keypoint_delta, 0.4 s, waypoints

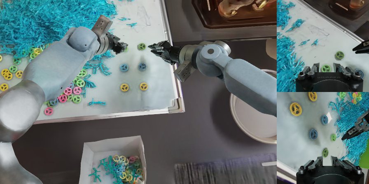R 47 1114 566, -59 66 47, -51 -76 41, 21. L -57 1102 588, 36 82 45, 78 0 -63, 37. Camera 1158, 0 94 34, 100 0 0

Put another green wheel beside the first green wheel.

R500500500502504498498497502 L501488500499501501499501501
